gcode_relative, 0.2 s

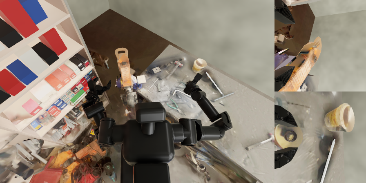R 510 -472 54, 52 -48 -71, -68 -73 0, 55. L 480 322 220, 92 -29 -28, -30 -96 1, 103. Camera -158 48 1218, 46 1 -89, 0 -100 -1

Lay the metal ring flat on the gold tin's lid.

T1 G91 G1 X-0.1 Y0.1 Z2.0 A-0.2 B-0.1 C0.0 S56.2
